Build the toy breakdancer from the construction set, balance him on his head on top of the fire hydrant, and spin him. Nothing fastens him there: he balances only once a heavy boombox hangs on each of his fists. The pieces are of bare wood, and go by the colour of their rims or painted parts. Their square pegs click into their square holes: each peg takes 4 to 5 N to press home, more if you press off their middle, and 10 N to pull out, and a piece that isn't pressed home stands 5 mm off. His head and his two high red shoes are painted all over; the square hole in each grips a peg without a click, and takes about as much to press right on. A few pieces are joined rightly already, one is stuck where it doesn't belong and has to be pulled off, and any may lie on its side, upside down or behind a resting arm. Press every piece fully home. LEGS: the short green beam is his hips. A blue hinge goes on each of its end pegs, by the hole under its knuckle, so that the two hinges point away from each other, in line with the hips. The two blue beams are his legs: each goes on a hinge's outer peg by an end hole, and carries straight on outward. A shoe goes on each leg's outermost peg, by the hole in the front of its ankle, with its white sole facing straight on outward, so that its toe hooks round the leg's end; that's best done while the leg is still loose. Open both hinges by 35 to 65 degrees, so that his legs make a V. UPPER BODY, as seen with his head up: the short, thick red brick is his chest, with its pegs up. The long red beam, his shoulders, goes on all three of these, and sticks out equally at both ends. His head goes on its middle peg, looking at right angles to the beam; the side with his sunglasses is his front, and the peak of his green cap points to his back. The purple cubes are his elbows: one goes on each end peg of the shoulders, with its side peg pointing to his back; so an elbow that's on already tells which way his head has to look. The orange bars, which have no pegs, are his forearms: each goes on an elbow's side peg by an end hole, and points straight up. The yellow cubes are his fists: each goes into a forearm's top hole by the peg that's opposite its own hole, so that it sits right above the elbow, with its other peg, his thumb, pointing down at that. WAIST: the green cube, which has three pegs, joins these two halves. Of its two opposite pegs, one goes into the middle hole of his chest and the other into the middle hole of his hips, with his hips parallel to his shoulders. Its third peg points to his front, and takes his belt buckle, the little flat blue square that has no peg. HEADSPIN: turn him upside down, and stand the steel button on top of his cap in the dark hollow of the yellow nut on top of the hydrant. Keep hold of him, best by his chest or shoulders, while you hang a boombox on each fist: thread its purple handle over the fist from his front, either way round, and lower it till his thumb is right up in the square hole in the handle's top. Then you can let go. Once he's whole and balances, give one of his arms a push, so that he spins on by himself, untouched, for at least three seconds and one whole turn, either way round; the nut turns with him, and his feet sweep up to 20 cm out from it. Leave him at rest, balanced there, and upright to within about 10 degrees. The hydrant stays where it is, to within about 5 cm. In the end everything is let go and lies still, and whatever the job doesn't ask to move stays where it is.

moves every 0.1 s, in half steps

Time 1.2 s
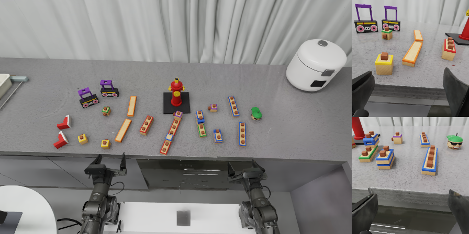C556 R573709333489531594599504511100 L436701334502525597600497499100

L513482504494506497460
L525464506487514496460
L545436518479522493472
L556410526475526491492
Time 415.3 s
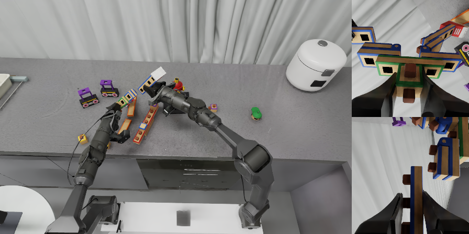C556 R472651389415505552448476418027 L445666369515508599437577503031

R493464476495494515490 L517468495513508499490
R495464477495494515490 L519468493511508500490
R493464476497494514490 L519470493511508500490
R495464477497494514490 L517470495510508499490
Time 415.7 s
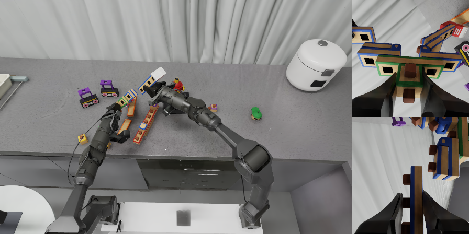C556 R472651389415505552448475418027 L445666369515508599437577503031

R495464477497494514490 L517470495511508500490
R495464477497494514490 L519470493511508497490
R495464477497494514490 L516468493511508500490
R495464477497494514490 L517468495511508500490
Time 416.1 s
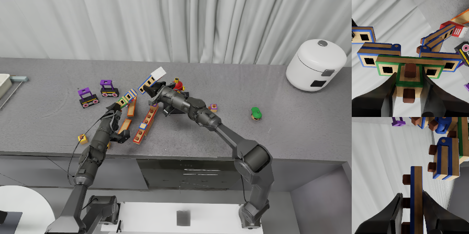C556 R472651389415504552449474418027 L445666369515508599437578503031

R495466480497494514490 L519470493511508497490
R497472483498494510490 L516468493513508499490
R497482489500496506490 L516468493511508500490
R499488493 L517470495511508500490
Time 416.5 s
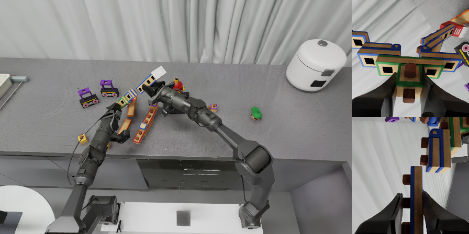C556 R471648387414502551451471418027 L445666369515508599437578503031

R497490494 L519470493511508500490
R497490494 L516468493513508499490
R499490496 L516468493513508499490
R499490496 L517468495511508497490
R500490494 L519468493511508497490
R499490496 L516468493511508497490
R499490496 L516470493511508497490
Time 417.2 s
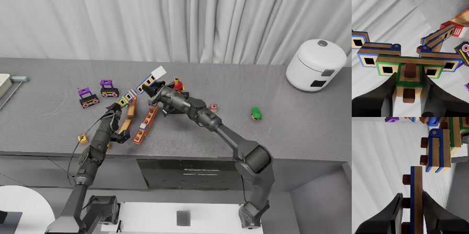C556 R471648387414502551451471418027 L445666369515508599437578503031

R499490493 L517468495511508497490
R497490494 L519468493511508500490
R497490494 L519468493511508500490
R499490496 L516468493511508500490
R499490496 L516468493511508500490
R500490494 L517468495513508499490
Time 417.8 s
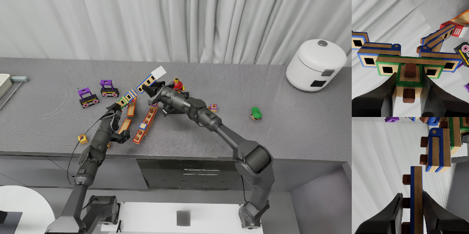C556 R471648387414502551451471418027 L445666369515508599437578503031

R499490496 L517468495513508499490
R499490496 L516466493513508499490
R497490494 L519468493511508500490
R497490494 L519468493513508499490
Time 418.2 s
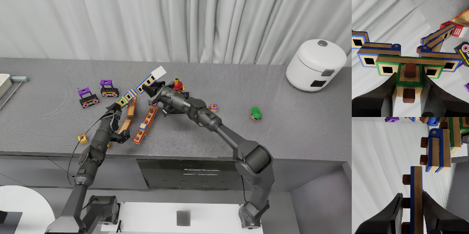C556 R471648387414502551451471418027 L445666369515508599437578503031

R497490494 L517468495511508500490
R499490496 L517468495511508500490
R499490496 L519468493511508500490
R500490497 L519468493513508499490
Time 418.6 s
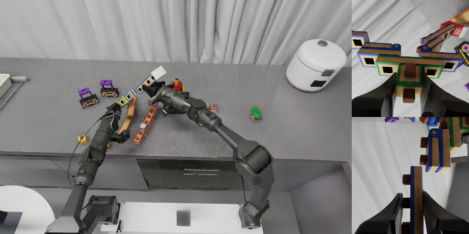C556 R471648387414501550451471418027 L445666369515508599437577503031

R499490496 L519468493513508499490
R499490496 L519468493511508500490
R499490496 L519470493511508500490
R500490497 L519470493510510499490
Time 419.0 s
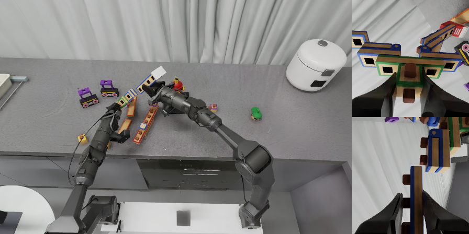C556 R471648387414501550451471418027 L445666369514508599437578503031

R500490497 L519470493511510500490
R499490496 L519468493513508499490
R499490496 L519466493513508499490
R499490496 L516468493513508499490
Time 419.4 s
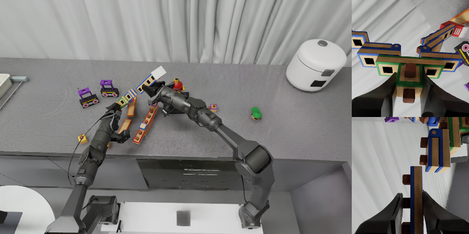C556 R471648387414501550451471418027 L445666369515508599437577503031

R500490497 L519468493511508497490
R500490497 L519468493513508499490
R503494500 L519468493511508500490
R504496504501502501490 L519470493511508500490
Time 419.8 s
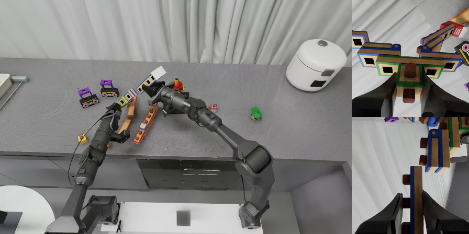C556 R471648387413501550452471417027 L445666369514508599437578503031

R507498507 L519470493511510500490
R510500513 L519468493511510500490
R512504516499504501490 L519468493513510499490
R512504516 L519468493513508499490
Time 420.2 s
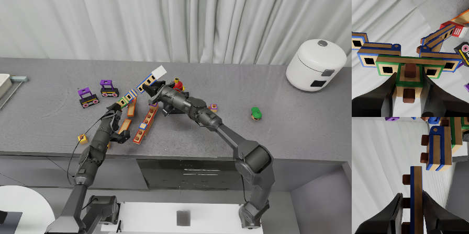C556 R472647388414501551451471418027 L445666369515508599437577503031

R508504511 L519468493513508499490
R507504510 L516468493513508499490
R506506509 L516470493510508499490
R506506509 L517470495510508499490
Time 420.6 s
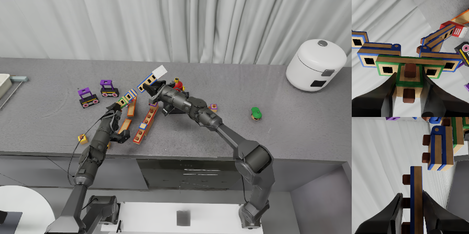C556 R472647388414500551451471418027 L445666369515508599437578503031

R506506509 L519470493511508500490
R506504509 L516468493513508499490
R506506509 L516468493513508499490
R504506507 L516468493511508497490
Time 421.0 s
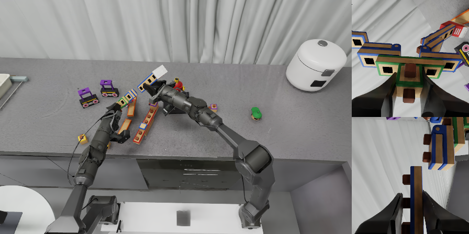C556 R472647388414500551451471418026 L445666369515508599437577503031

R504504507 L517468495513508499490
R504506507 L519468493513508499490
R504506507 L517468495511508500490
R503506506 L516470493511508500490
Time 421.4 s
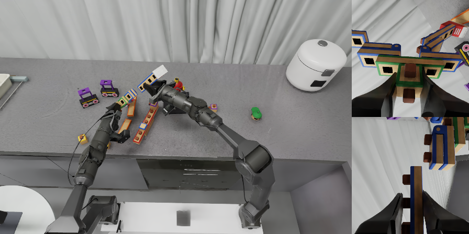C556 R472647389414500551451471418026 L445666369515508599437578503031

R503506506 L519470493510508499490
R503506506 L516468493511508500490
R503506506 L516470493511508497490
R503506506 L516468493513508499490
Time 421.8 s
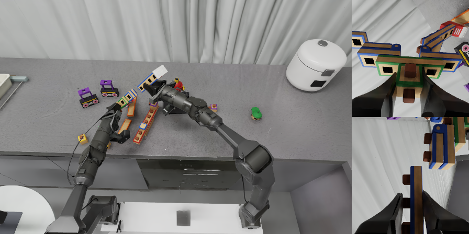C556 R472647389414500551451471418026 L445666369515508599437578503031

R503506506 L519468493513508499490
R503506506 L519468493513508499490
R500504503 L516468493511508500490
R500504503 L519470493511508500490
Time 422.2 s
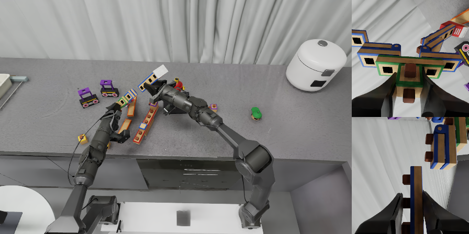C556 R473647389414500552450471418026 L445666369515508599437578503031

R500504503 L519470493510508499490
R500504503 L517468495511508500490
R499504501 L519468493513508499490
R499504501 L519468493513508499490
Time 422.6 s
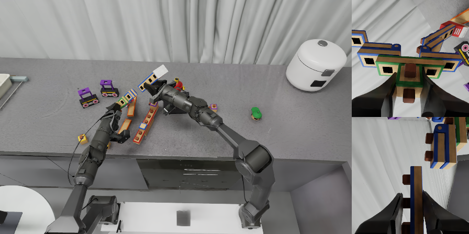C556 R473647389414500552450471418026 L445666369514508599437577503031

R500504503 L519468493513508499490
R499504501 L519470493511510500490
R499504501 L519470493511510500490
R499504501 L519470493510510499490
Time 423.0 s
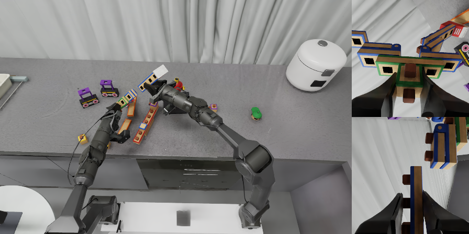C556 R473647389414500552450471418026 L445666369515508599437577503031

R500504503 L519468493513508499490
R500504503 L519466493513508499490
R500504503 L516466493513508499490
R499504501 L519468493511508497490
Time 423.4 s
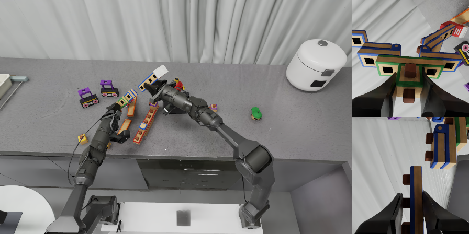C556 R473647389414500552450471418026 L445666369515508599437578503031

R499504501 L519468493511508497490
R499504501 L519468493511508500490
R499504501 L519468493511508500490
R490516504497498500490 L519468493511508500490
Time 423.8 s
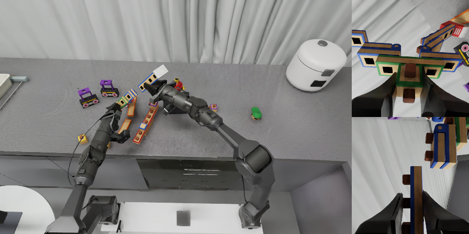C556 R473647389414500552450470418026 L445666369515508599437578503031

R481526507494496500490 L519468493513508499490
R474530508493496501490 L519468493513508499490
R479518504496496501490 L519468493511508500490
R480506500497496503490 L519468493511510500490
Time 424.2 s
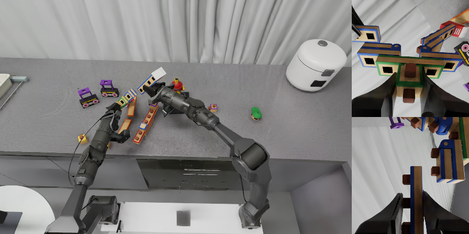C556 R471654391414504552450468420026 L445666369514508599437578503031

R482500495499494504490 L519468493511510500490
R480498494499494504490 L519468493513508499490
R477500494497494506490 L519466493513508499490
R479500495497494506490 L516466493513508499490
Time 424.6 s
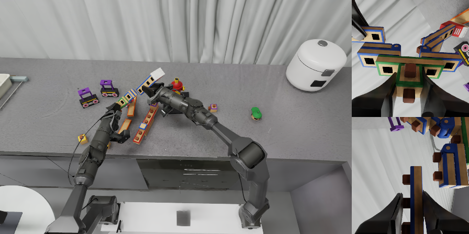C556 R469656392414504551451466420026 L445666369514508599437578503031

R477500494497494506490 L519468493513510499490
R482496493499494504490 L519468493513508499490
R486492491501496504490 L519468493513508499490
R489486488501496504490 L516468493511508500490
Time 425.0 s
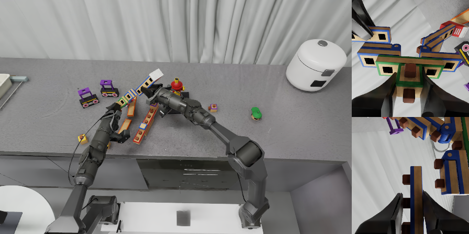C556 R468658393414504550452465420026 L445666369515508599437578503031

R490484487501496504490 L519470493511508500490
R490486487501496504490 L519470493511508500490
R492486489 L516468493511508500490
R492486489 L516470493511508500490
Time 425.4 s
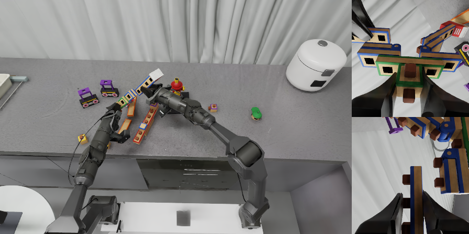C556 R468657393414504550452464420026 L445666369515508599437578503031

R492488489 L516468493513508499490
R492488489 L516468493513508499490
R492488489 L517468495513508499490
R492488489 L519468493513508499490
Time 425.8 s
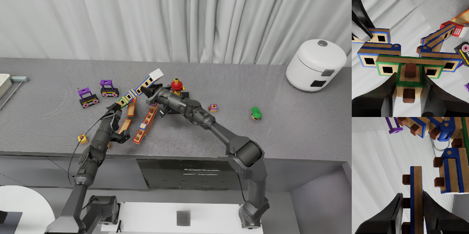C556 R468657393414504550452464420026 L445666369515508599437578503031

R492488489 L519468493513508499490
R493488490 L516468493511508500490
R493488490 L519470493511508500490
R494490491 L519470493511508500490
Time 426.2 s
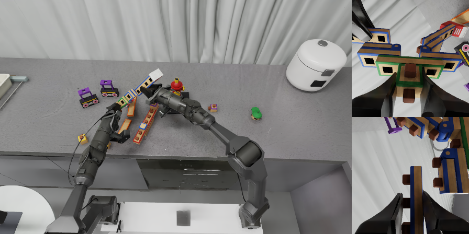C556 R467657392413503550452464420026 L445666369515508599437577503031

R494488491 L516468493511508500490
R494490491 L516470493510508499490
R494490491 L516468493511508497490
R494490491 L516468493513508499490
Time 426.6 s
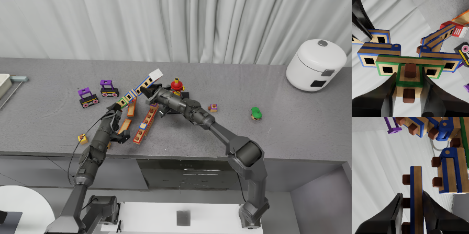C556 R467657392413503550452464420026 L445666369515508599437578503031

R494490491 L516466493513508499490
R494490491 L517468495513508499490
R494490491 L517468495513508499490
R494490491 L516466493513508499490
R496490493 L516468493513508499490
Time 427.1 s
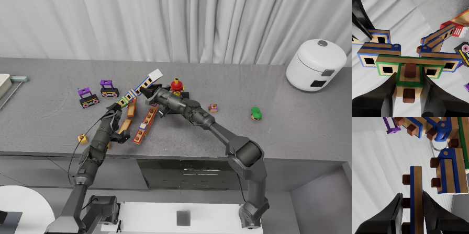C556 R467657392413503549453464419026 L445666369515508599437578503031

R499490496 L516468493513508499490
R499492499 L519468493511508500490
R497488494 L519468493511508500490
R496484487501498501490 L516468493511508500490
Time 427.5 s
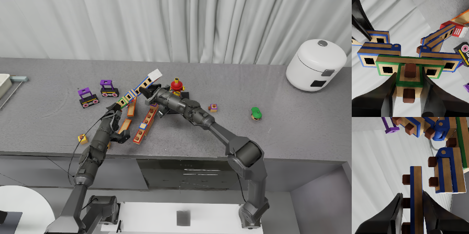C556 R466656391413503549454464419026 L445666369515508599437578503031

R495484486501496501490 L516466493513508499490
R496482484 L516466493513508499490
R500482489 L517466495513508499490
R502482493 L519466493513508499490
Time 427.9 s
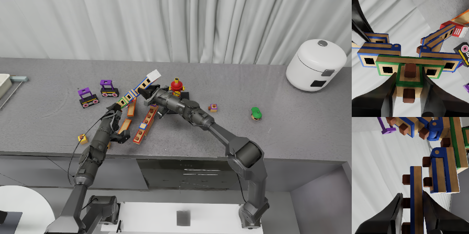C556 R465656390412503548455464419026 L445666369515509599437578503031

R503486494 L516466493514508500490
R501488496 L516466493514508500490
R501488496 L517466495513508499490
R501488496 L519468493513508499490
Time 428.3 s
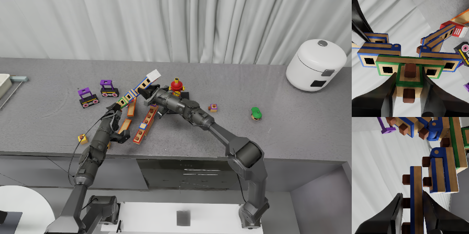C556 R465656390412502547455464418026 L445666369515508599437578503031

R501488496 L516468493513508499490
R501488496 L516468493511508500490
R503488497 L519468493511510500490
R503488497 L519468493513510499490
